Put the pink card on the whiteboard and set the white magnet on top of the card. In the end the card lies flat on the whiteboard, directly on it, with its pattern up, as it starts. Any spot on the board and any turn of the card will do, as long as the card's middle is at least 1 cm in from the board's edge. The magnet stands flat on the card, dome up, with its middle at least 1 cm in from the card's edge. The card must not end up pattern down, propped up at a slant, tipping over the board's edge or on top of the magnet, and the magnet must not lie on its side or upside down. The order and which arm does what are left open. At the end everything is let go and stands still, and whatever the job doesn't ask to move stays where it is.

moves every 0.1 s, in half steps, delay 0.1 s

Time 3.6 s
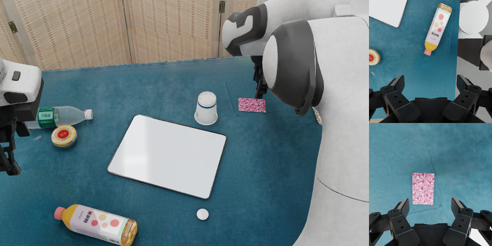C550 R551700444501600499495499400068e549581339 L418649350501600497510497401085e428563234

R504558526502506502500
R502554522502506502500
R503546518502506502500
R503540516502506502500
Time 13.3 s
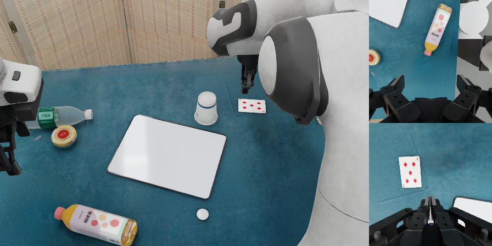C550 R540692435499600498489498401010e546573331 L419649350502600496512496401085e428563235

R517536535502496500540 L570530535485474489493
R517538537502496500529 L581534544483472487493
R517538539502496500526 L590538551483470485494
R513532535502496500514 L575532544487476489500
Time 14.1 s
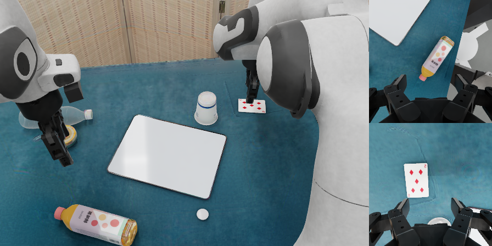C550 R545700440500600498490498400068e547579337 L438657358515598487534483407079e428557252

R515534535 L577532542487476489493
R515536537 L581532544487474489493
R517538537 L589536547485470487494
R513532535 L575530540487476489500
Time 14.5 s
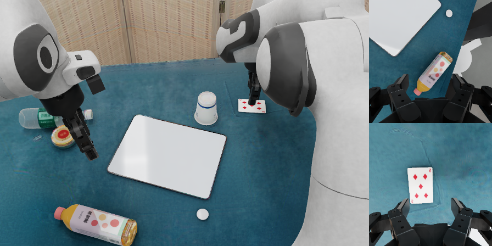C550 R547705442500600498491498400068e548582341 L448661363522596484543476413072e428555261

R513534535 L577532542487474489500
R513536535 L581534544485472489500
R515540535504494500500 L589536549485470487500
R512534533504494500500 L575530540487476489500
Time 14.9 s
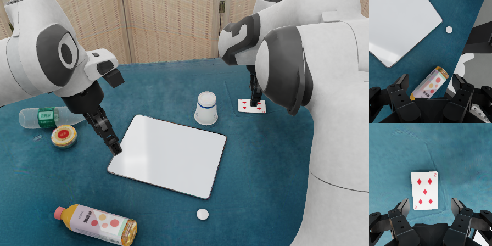C550 R549709444500600498491498400068e548585343 L459665368530594482551469420072e428555271

R508532529504496500500 L577534542487476489494
R504530524 L581534544485474489494
R502530522 L591536549485470487494
R502524520 L575532542487476491500
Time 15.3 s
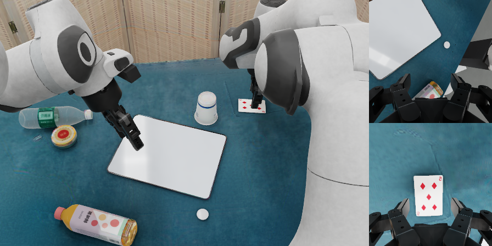C550 R551713446500600498492498400068e549588346 L469668373537591481557461428066e429556280

R503518518 L579534542487474489500
R503510518 L583534544487472489500
R501506518 L591536547485470487500
R501504518504496500500 L575532540487476491500
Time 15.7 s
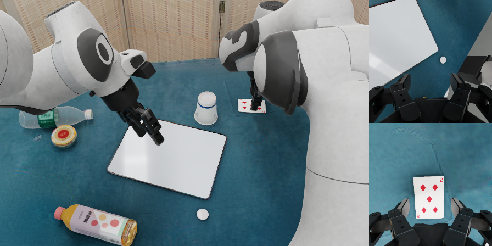C550 R551715446500600498492498400068e549590347 L479672378544588481563455437066e430557288

R501506518 L577534542487476489493
R501506514 L581534544485472489493
R501506510 L591536549485470487494
R500504506 L575532540487476489500
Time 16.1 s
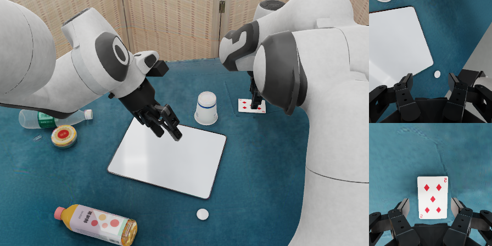C550 R551715448500600500493500400068e549590347 L490676383551584482567448447058e432560296

L579536542487474489500
L583538544485472489500
L591540547485470489500
L575534540487476491500
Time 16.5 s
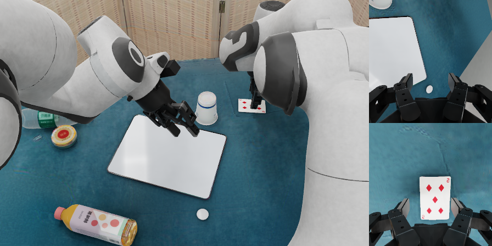C550 R551716449500600500493500400068e549591348 L500680387558580483569441458059e434563304

L578540536487474489493
L582544534485472487493
L588550533485470487494
L572544528487476491500
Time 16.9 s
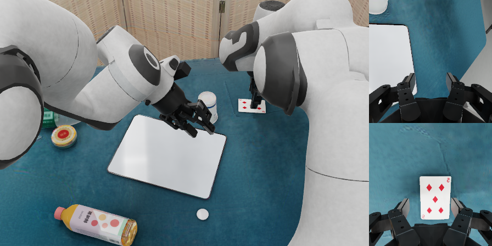C550 R551716449500600500494500400068e549591348 L510685391564576486570435469052e437567311

L568546523487476491500
L561542519487474491500
L557540516487474489500
L551536514489476491500
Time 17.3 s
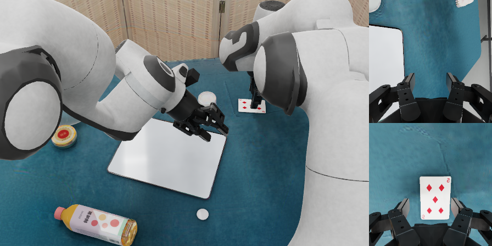C550 R551716449500600500494500400068e549591348 L519691393569572489569431480052e439571317

L543532513490480493500
L535528513492484495493
L531524510492486495493
L527522510494488496494
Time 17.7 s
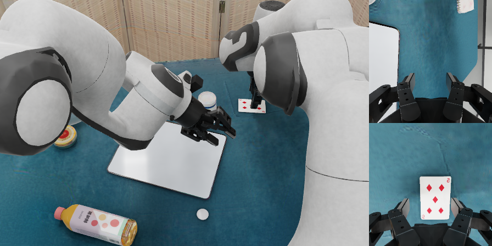C550 R551716449500600500494500400068e549591348 L524694394572569492568428488048e441574320

L527520508494488496500
L527520508494490496500
L527522508496490496500
L523518508496492498500
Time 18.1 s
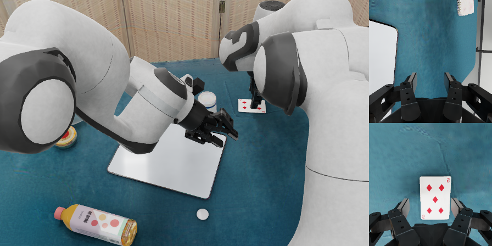C550 R551716449500600500494500400068e549591348 L526696394573568493567426493045e441576322

L517516509498494498500
L513512509
L511510509
L511510509
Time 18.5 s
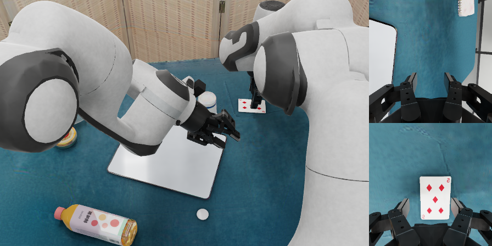C550 R551716449500600500494500400068e549591348 L527697394574567493567426494045e442577323

L512510507
L510510507
L508508505
R500500496 L506504502
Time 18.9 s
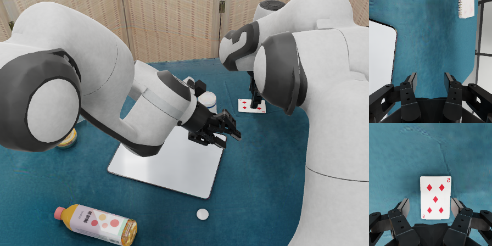C550 R551716449500600500494500400068e549591348 L528698395574567494567426496045e442577323

R500500496
R500500496
hold
L498498498
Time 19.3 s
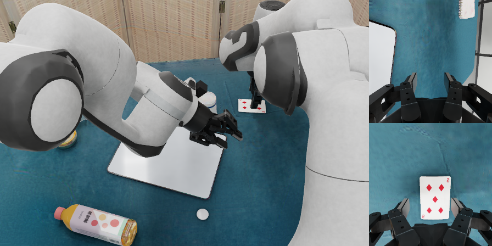C550 R551716449500600500494500400068e549591348 L529699395574567494566425496045e442578324

L498498498
L498498498
L498498498
L498498498
L498498498
L498498498
R498510496 L498498498
R497516492 L498498498
R497520490 L498498498
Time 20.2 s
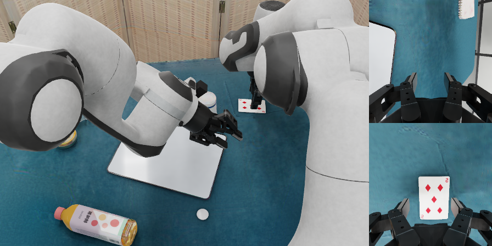C550 R551716448500600500493500400068e549591347 L529699395574567495566425495045e442578324

R496522494 L498498498
R498524500 L498498498
R498522504 L498498498
R499524508 L498498498
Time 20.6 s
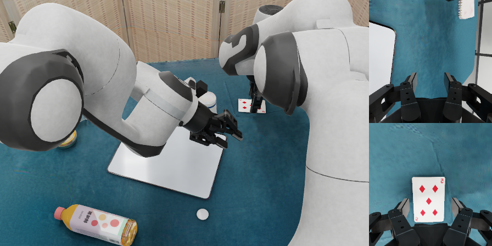C550 R550718446500600498493498400068e549591347 L529699395574567495566425495045e442578324

R499524510 L498498498
R499522512 L498498498
R499520514 L498498498
R499518514 L498498498
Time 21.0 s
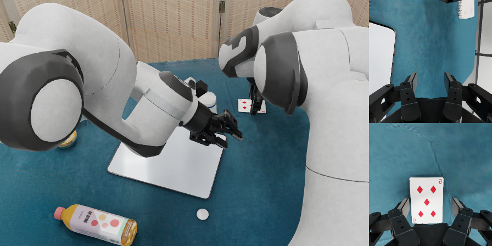C550 R550719445500600498493498400068e549591348 L529699395574567495566425495045e442578324

R499518516 L496498498
R501518516
R501518516 L496500498
R501518514
R499512512
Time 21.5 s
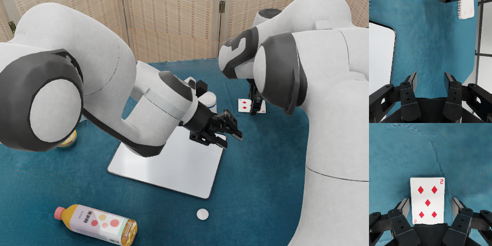C550 R550721446500600499493499400068e549592348 L529698395574567495566425495045e442578324

R499506510
R499500510
R499496510
R500498506
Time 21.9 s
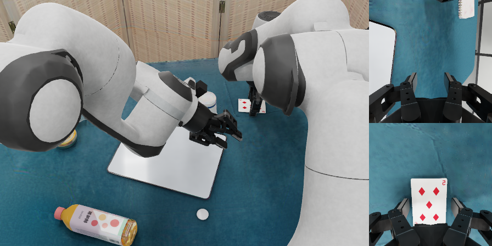C550 R550722446500600500493500400068e549593349 L529698395574567495567425495045e442578324

hold
hold
hold
hold
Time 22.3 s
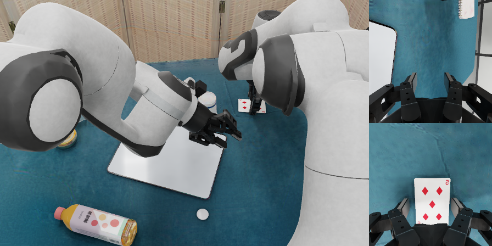C550 R550722447500600501493501400068e549593349 L529698395574567495567425495045e442578324

hold
hold
hold
hold
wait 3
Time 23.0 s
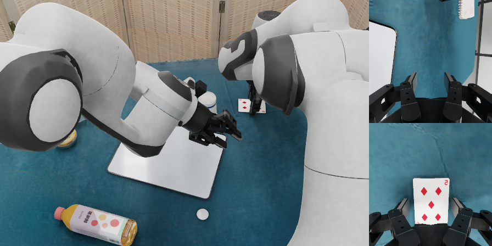C550 R550722447500600500493500400068e549593349 L529698395574567495567425495045e442578324

hold
hold
hold
hold
hold
hold
R500496500
R500494500
R500494500
R502496498
R502496498
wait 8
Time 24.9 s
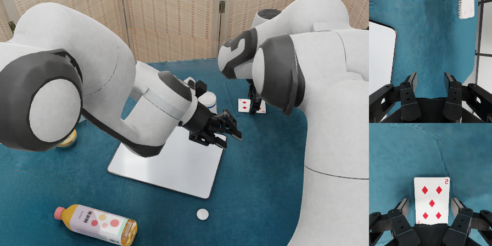C550 R550721447500600500493500400068e549593349 L529698395574567495566425495045e442578324

hold
hold
hold
R498502498
R498502498
R498502498
R498502498
R498502498
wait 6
R500502498
hold
hold
hold
hold
hold
R500500502502500500494
R500500502502500500494
